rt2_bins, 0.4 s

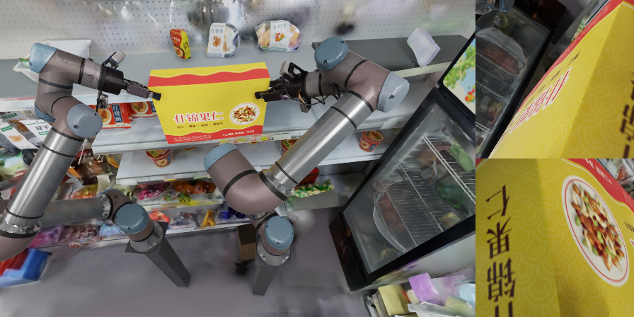R 343 -187 385, 36 85 -39, -90 42 8, 88. L 266 166 393, 37 -74 -56, 73 60 -31, 88. Camera -369 -174 851, 64 6 -77, 10 -100 0

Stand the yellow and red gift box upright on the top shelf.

0 121 156 168 127 128 130 2 121 156 167 130 127 128 1
